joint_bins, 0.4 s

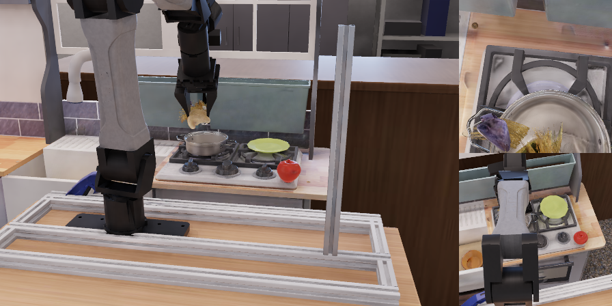R joints -10 85 66 -44 -8 -15, 315 -44 110, 46 6 -89, 12 -99 0, 34. Camera -677 -299 379, 93 17 -33, 18 -98 0

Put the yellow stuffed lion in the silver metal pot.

127 142 123 147 127 127 81
